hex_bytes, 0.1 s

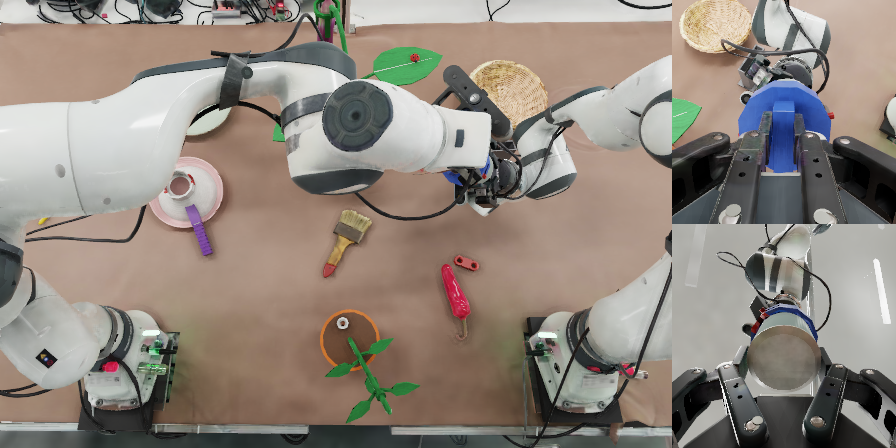R 251 676 361, -56 -78 -27, -1 33 -94, 65. L 206 610 343, 56 76 32, 53 -3 -85, 15. Camera 1053, -1 94 35, 100 1 0

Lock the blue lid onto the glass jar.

800800800800800800B6B8038058007FC7FF8D9FEA
